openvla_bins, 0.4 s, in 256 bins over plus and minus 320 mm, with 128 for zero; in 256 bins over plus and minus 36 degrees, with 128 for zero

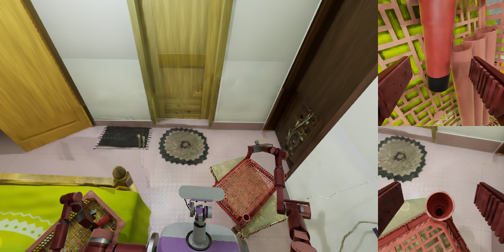R 538 172 1489, -11 1 99, 99 -12 11, 68. L -630 641 1184, 25 76 60, 60 36 -72, 56. Camera 1427, 1 -69 -72

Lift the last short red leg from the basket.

128 128 128 128 128 128 189 128 129 129 128 129 129 156
